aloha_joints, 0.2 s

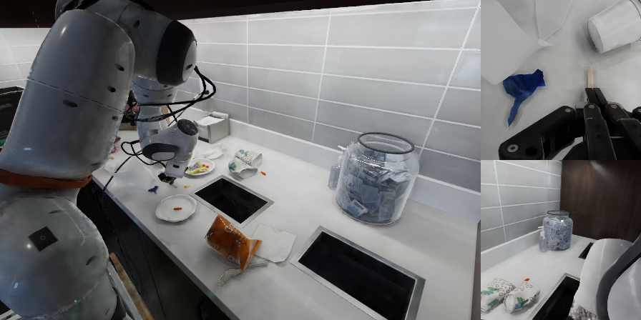R joints 9 33 38 -128 57 173 70, 398 442 15, -2 53 -85, 100 4 0, 4. Camera 43 -365 569, 60 64 -48, 72 -69 -2
[0.153, 0.582, 0.661, -2.240, 0.989, 3.022, 1.213, 0.04]

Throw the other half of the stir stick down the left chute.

[0.138, 0.420, 0.584, -2.299, 0.915, 2.868, 1.269, 0.00]
